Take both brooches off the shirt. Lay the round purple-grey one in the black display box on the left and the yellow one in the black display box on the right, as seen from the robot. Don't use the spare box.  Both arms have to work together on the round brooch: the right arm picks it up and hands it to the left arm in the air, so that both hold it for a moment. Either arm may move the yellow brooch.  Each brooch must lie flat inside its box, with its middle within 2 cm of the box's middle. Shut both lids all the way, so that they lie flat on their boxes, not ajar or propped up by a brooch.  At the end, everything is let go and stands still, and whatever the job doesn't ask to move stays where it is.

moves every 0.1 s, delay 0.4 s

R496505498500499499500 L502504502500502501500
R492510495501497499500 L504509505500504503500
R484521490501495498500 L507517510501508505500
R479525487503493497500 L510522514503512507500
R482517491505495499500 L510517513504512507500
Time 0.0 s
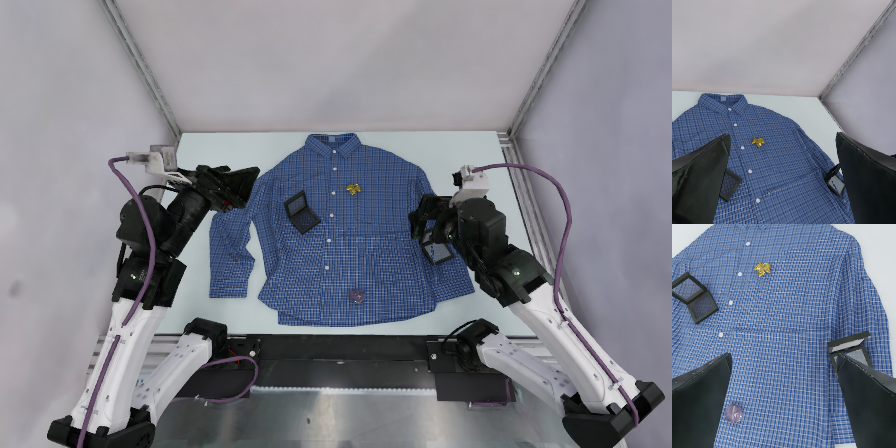C559 R549669361477538590596521515084 L454634365541488590579455458084

R482513493507496500493 L513513511507514508495
R481512495508497501493 L515509509509516508495
R476518492508496500494 L514512510510517509500
R475520490507495500495 L514515512509518509500
R476519491507496501500 L515516513509518509500
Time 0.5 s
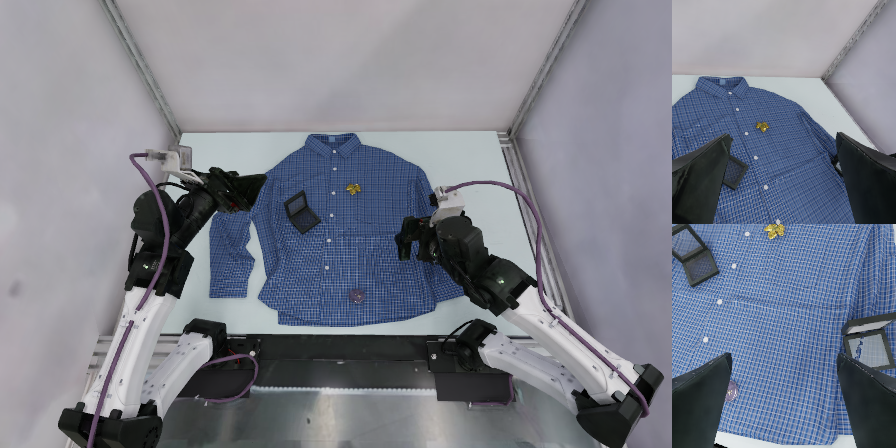C559 R542682355470544584595516526083 L456644370548496587578456455083

R476517493508496502500 L515515512510518509500
R475519493507496501500 L515515511511518510495
R474521493507496501500 L513515511511518510495
R472520492507496501500 L512516511511518510500
R472520492507496502493 L512515511512518509500
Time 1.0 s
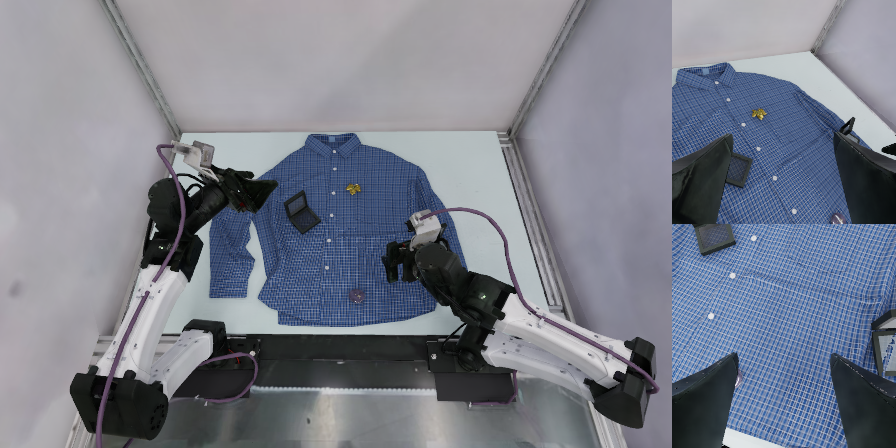C559 R533694348461543582592510538073 L461655376564500577572463441080

R471518492507496503493 L512516512511518509500
R471517492507495504495 L512515512511518509500
R470517492507495504500 L512516514512519510494
R469516491506495505500 L513514517513521511494
R473508494506496506500 L511504515514518509500
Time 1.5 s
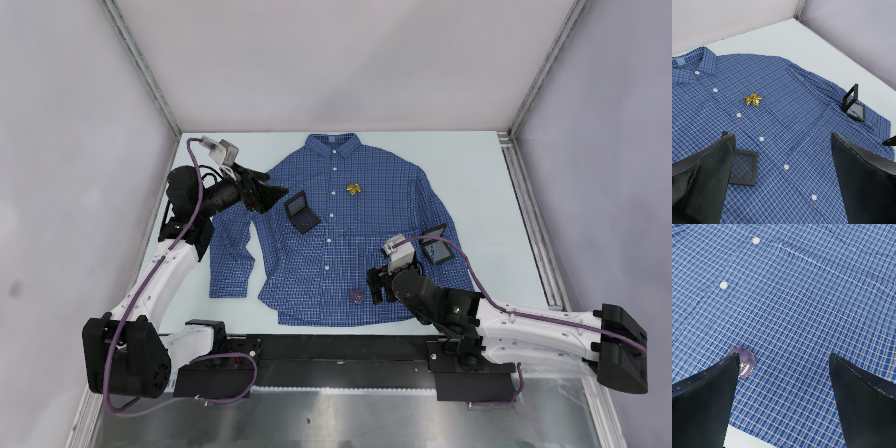C559 R524709342455544577587502550069 L466668382578507562561471427075

R477500497506498507495 L512508515513519509500
R480495500506499507495 L514515513511521509500
R485494501506500506500 L513512512508518508500
R491493502505500504500 L513519512507519508495
R495490504504501504500 L516521510506521509495
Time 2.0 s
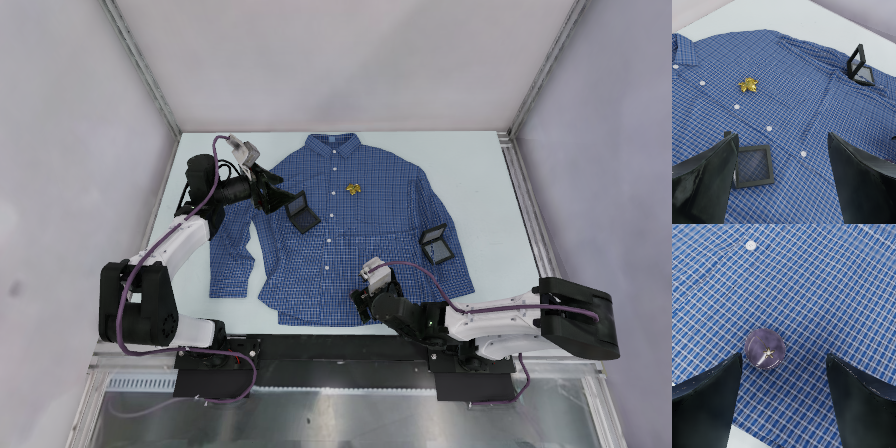C559 R515723336449546573581497558066 L470680388588515546548480415070

R497490504504502503500 L515515508507519507500
R498491504504502503500 L515521508505520508500
R499492504504502502500 L513521504504519507500
R499493503503501502500 L513517507504519507500
R500496502 L512516503503518505495
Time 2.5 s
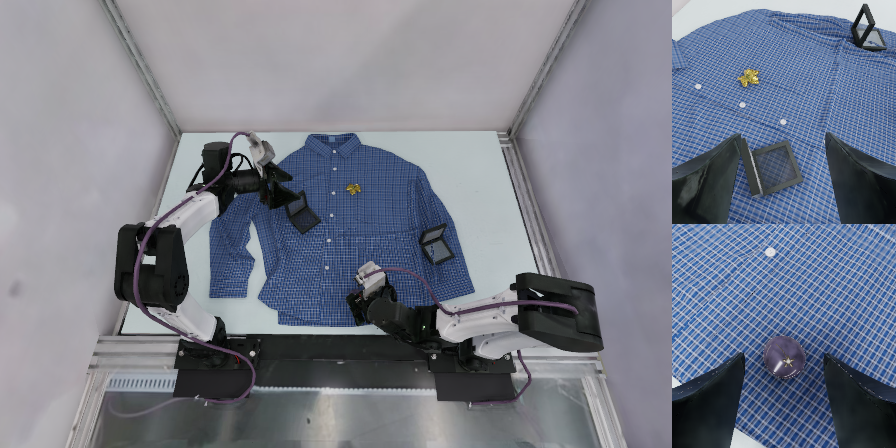C559 R511724335446543573580499560062 L474690396592523530533490406066

L510512499501516504495
L510507497501514502500
L509503496501512501500
L508501495501510500500
L507498496500508499500
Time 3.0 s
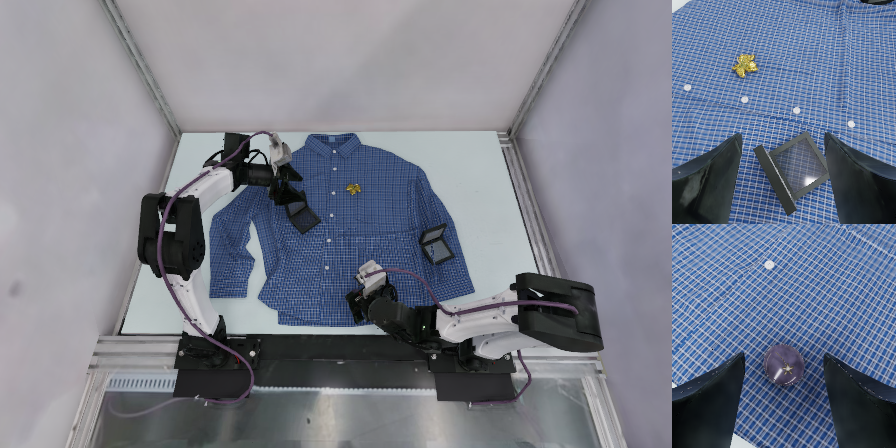C559 R510721336446539575581499559062 L477701402593534514517497401063

L507497497500507499500
L507497499500507499500
L507497500500507499500
L506497500500506499500
L505495497500505498500
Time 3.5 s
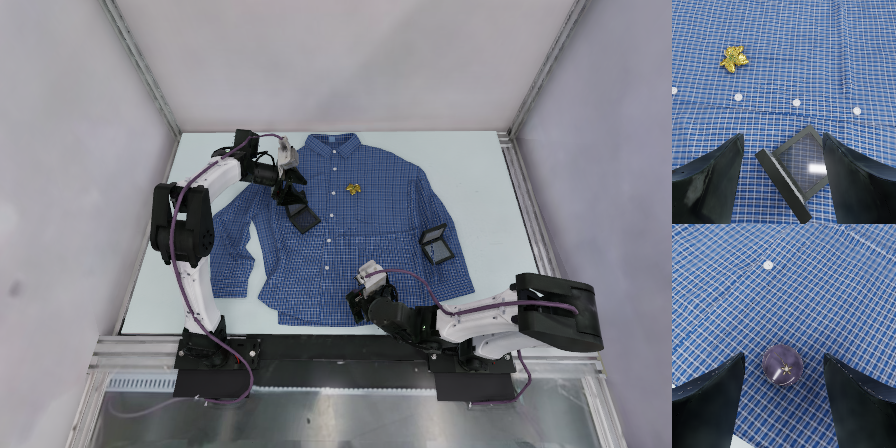C559 R511721337446539575581498559062 L479706403592539505506498400061

L504493496499503498500
L505491497500503498500
L505490498500502497500
L505490498500502497500
L504491499500502497500
